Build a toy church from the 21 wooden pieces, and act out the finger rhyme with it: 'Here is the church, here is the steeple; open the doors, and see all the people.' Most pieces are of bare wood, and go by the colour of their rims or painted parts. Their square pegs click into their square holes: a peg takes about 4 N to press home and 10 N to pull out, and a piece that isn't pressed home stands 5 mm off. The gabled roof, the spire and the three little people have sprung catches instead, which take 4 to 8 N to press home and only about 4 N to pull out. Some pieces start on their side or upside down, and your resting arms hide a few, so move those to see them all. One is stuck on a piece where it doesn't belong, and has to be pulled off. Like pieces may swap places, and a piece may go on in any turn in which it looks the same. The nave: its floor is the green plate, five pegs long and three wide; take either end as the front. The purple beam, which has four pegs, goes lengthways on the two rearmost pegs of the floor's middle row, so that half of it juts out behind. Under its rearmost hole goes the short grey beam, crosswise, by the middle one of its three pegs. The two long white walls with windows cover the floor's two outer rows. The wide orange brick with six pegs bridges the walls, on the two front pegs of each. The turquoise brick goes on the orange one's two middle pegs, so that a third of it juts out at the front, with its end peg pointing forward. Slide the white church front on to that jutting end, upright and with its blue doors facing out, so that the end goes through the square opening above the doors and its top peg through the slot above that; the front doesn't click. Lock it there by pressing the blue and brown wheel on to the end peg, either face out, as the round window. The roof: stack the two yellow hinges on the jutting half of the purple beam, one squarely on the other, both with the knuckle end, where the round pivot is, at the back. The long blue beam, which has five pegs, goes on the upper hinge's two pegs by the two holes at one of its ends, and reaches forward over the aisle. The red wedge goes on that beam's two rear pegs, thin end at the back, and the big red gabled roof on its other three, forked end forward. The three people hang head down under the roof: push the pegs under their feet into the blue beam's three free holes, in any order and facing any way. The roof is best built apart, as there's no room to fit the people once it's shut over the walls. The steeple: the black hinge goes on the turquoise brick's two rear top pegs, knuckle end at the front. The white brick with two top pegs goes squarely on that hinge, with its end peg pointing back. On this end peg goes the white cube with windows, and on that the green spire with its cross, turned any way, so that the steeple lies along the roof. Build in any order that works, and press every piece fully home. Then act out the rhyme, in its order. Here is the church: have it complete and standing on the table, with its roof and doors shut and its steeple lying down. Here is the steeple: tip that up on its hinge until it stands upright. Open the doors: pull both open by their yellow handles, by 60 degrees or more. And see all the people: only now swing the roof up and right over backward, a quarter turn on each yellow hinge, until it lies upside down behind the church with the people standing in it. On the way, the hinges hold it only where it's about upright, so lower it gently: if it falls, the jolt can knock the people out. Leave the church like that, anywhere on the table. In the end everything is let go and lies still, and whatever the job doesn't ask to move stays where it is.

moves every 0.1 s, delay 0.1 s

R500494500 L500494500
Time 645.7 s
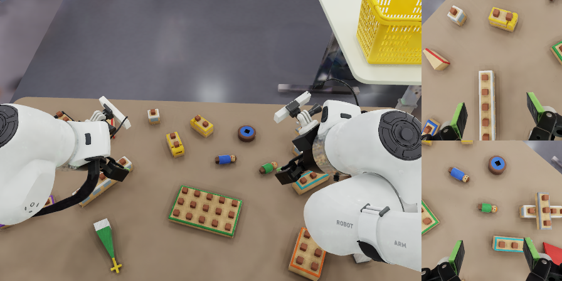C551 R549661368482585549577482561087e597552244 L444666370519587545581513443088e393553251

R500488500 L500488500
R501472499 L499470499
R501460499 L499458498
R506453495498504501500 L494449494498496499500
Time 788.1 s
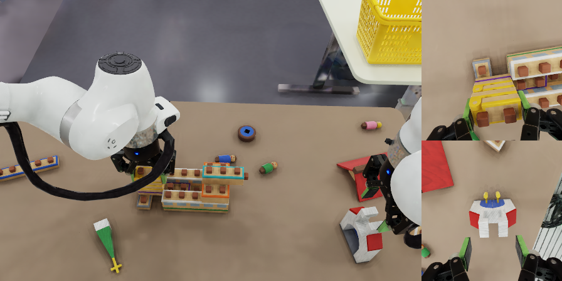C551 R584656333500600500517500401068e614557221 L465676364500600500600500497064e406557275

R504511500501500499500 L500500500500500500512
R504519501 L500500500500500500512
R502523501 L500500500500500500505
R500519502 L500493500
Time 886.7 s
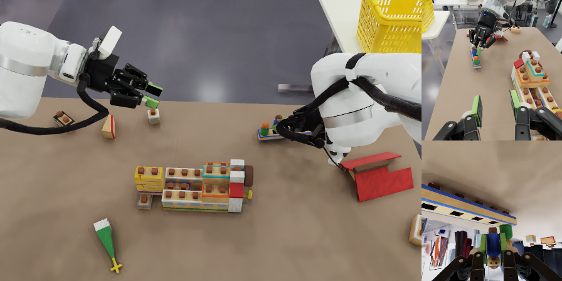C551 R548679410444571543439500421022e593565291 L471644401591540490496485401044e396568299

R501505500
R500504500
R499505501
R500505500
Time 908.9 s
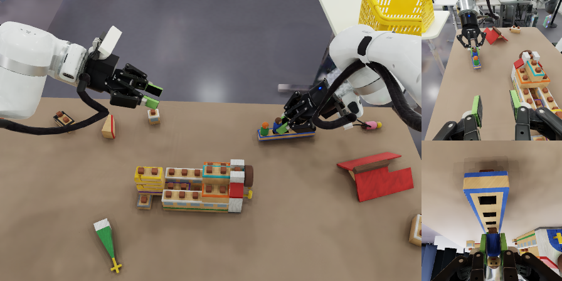C551 R549681410430571491513499401022e600581309 L471644401591540490496485401044e396568299

R500503501
R500504501
R500503501
R500503501
R500503501
R500503500
R500503500
R500503500
R500503500
R500503500
R500503500
R500500500
R500497500
R500495500
R500493501
R500493500
R500495500
R500498499
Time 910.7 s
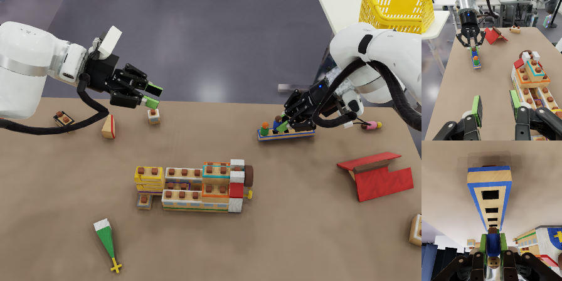C551 R549680411430571491512500401022e600580308 L471644401591540490496485401044e396568299

R500498499
R500498499
R500497499
R500497499
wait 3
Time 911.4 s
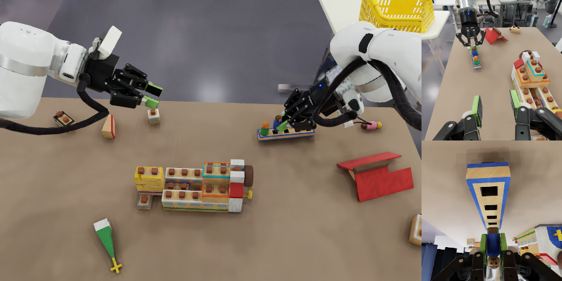C551 R548679411430571491513499401022e600580308 L471644401591540490496485401044e396568299

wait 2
R500501500
R499502499
R499502500
R499502500
R500503501
R500504501
R500506501
R500507501
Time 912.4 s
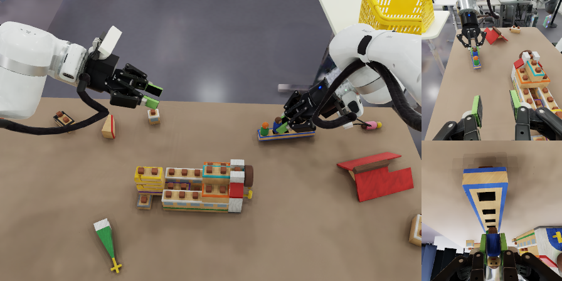C551 R548681410430571490513499401022e600580308 L471644401591540490496485401044e396568299

R499504502
R499504502
R499504502
R499504502
R499504502
R500504501
R500504500
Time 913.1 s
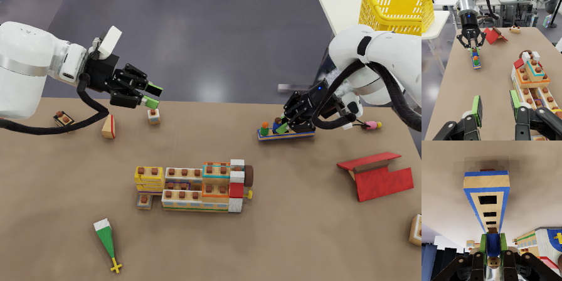C551 R548681411430571491513499401022e600580309 L471644401591540490496485401044e396568299

R500504500
R500504500
R500504500
R500504500
R500504500
R500504500
R500500500
R500497500
R501495500
R501493501
R501495500
R500497500
R500499500
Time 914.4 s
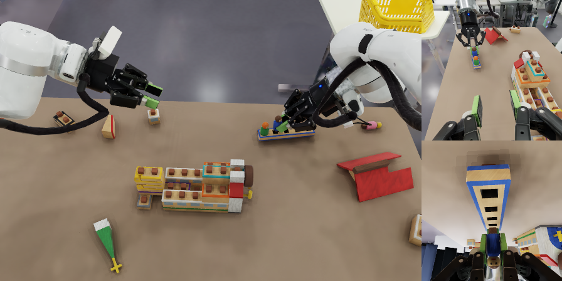C551 R548680411430571491512500401022e600580308 L471644401591540490496485401044e396568299

hold
R501500499
R502500499
R502501500
R501501500
R500502500
R500503500
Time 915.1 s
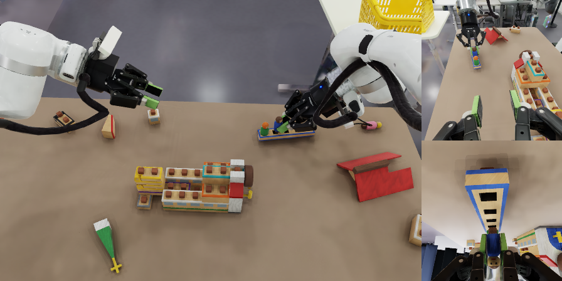C551 R549680411430571491512499401022e600580308 L471644401591540490496485401044e396568299

R500504500
R500505501
R500504501
R500504501
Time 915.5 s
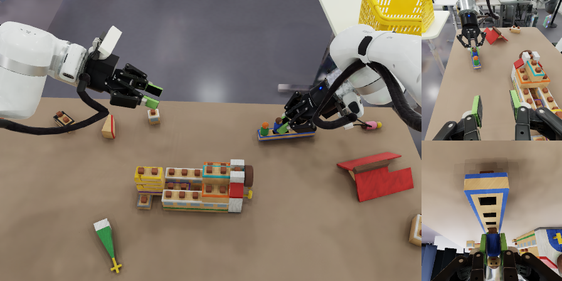C551 R549681411430571491513499401022e600580309 L471644401591540490496485401044e396568299

R500504500
R500504500
R500504500
R500504500
R500504500
R500504500
R500504500
R500504500
R500504500
R500504500
R500504500
R500500500
R500497500
R499495500
R499493500499500500490
R499494500
R499496500
R500498501
R500498500
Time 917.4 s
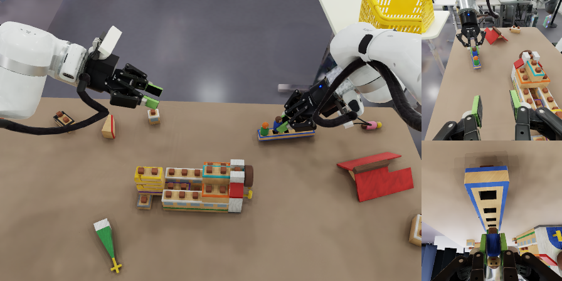C551 R549680411430571490513499401022e600580309 L471644401591540490496485401044e396568299

R500498500
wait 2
R500499501
R500500501
R500501501
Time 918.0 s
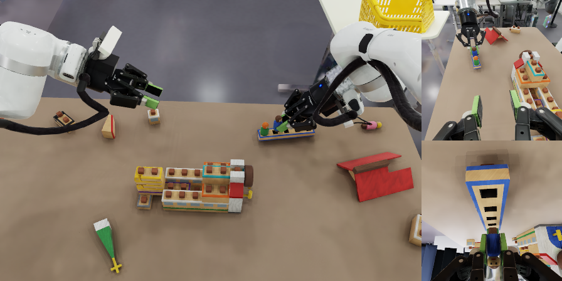C551 R549679411430571490513499401022e600580309 L471644401591540490496485401044e396568299

R500503500
R500504501
R500504501
R500505501
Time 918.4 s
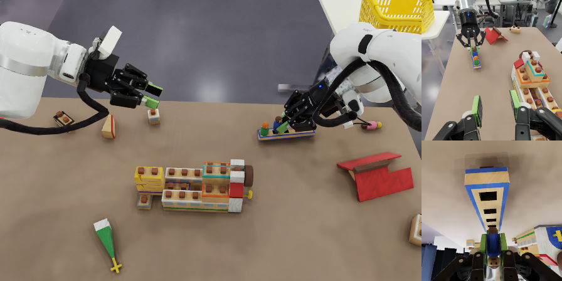C551 R549680411430571490513498401022e600581309 L471644401591540490496485401044e396568299

R500506501
R500504501
R500504501
R500504501
R500503501
R500503501
R500503501
R500503501
R500503501
R500503501
R500503500
R500503500
R500503500
R500503500
R500500500
R500497500
R500495500
R500493500
R500493499
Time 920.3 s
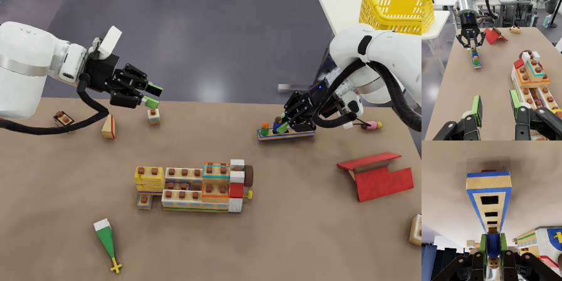C551 R549681411430571490513499401022e600581309 L471644401591540490496485401044e396568299

R500496499
R500498499
R500498499
R500498499
R500498499
R500498499
R500498499
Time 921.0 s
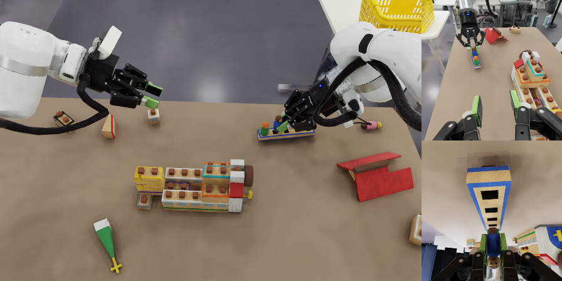C551 R549680411430571490513499401022e600581309 L471644401591540490496485401044e396568299

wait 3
R500501499
R500501498
R500502499
hold
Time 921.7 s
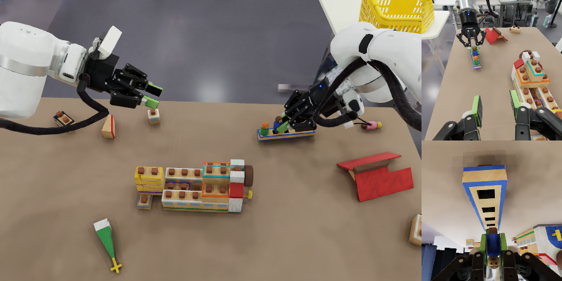C551 R549680410430571490513498401022e600580309 L471644401591540490496485401044e396568299

R500503501
R500504501
R500506501
R500507501
R499505501
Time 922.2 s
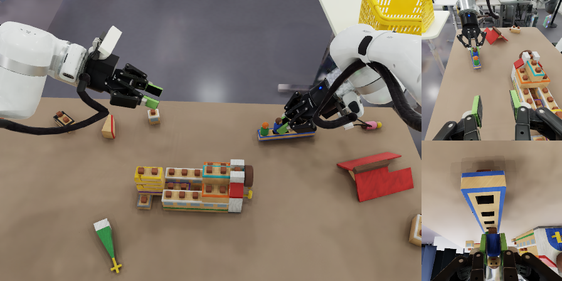C551 R549681410430571490513498401022e600580309 L471644401591540490496485401044e396568299

R499504501
R499504501
R499504501
R499504501
R499504501
R499504501
R499504501
R499504501
R499504501
R499504501
R499504501
R499504501
R500500501
R500497500
R500495501
R499493502
R499495502
R499498501
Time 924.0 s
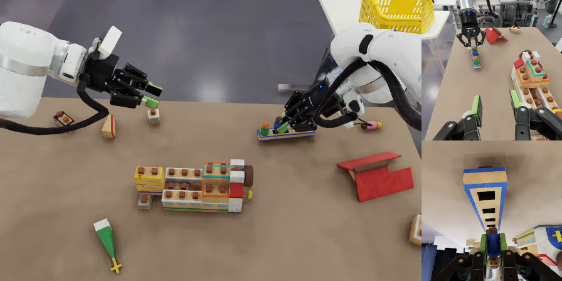C551 R549680410430571490513499401022e600580308 L471644401591540490496485401044e396568299

hold
hold
hold
hold
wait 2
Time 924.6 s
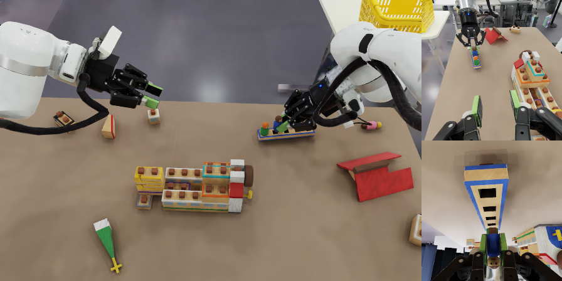C551 R549679411430571490513499401022e600580309 L471644401591540490496485401044e396568299

hold
R499500500499500502490
R498500500499500505490
R498500501499501507490
R498500501500501507490
R498499500500500504490
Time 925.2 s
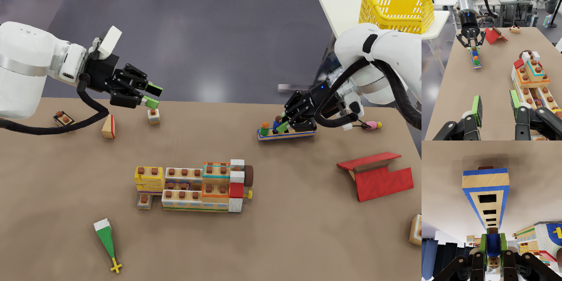C551 R548680411426567490512498401022e601582310 L471644401591540490496485401044e396568299

R497499500
hold
hold
hold
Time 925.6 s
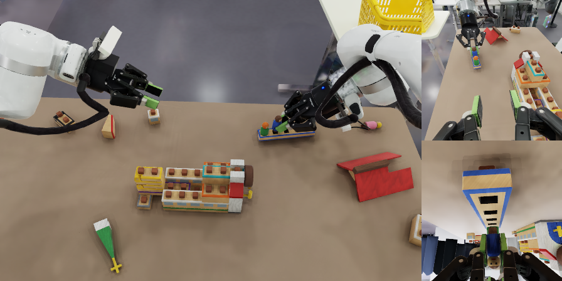C551 R548680411424564490512498401022e602582310 L471644401591540490496485401044e396568299

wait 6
R501501500
hold
R501502500
R500502500
R500503500
R500503500
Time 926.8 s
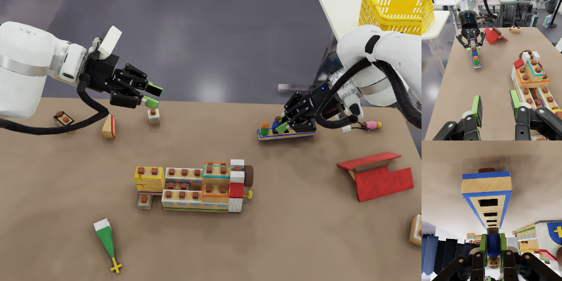C551 R548680411424564490512498401022e602583310 L471644401591540490496485401044e396568299

R500505500
R500506500
R500505500
hold
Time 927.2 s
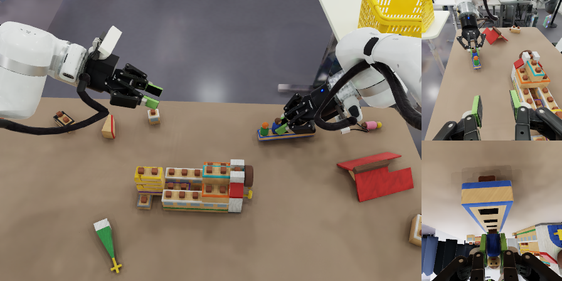C551 R548682411424564490512498401022e602583311 L471644401591540490496485401044e396568299

hold
hold
R500504500
R500507500
R500508500
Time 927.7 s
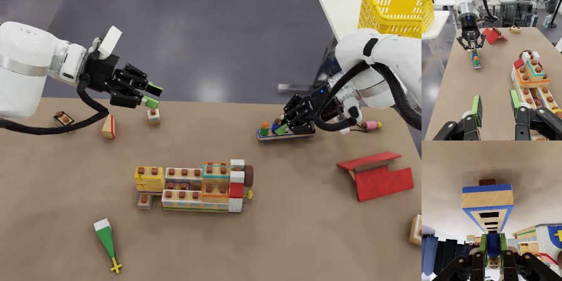C551 R548682411424564490512498401022e602583311 L471644401591540490496485401044e396568299

R500507500500500501490
R500509500
R500510500
R500511500
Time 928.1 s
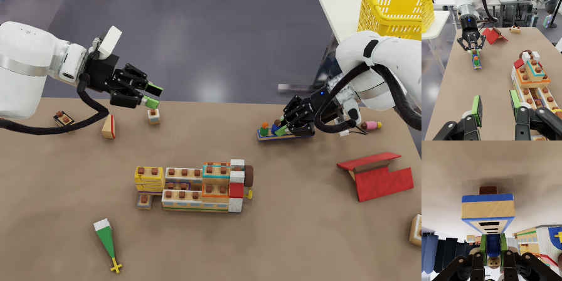C551 R548684411423563490512499401022e602584312 L471644401591540490496485401044e396568299

R500512500
R500512500
R500512500
R500512500
R500512500
R500512500
R500512500
R500512500
R500512500
R500512500
R500512500
R500512500
R501512500
R501512500
R501512500
R501512500
R500506500
R500500500
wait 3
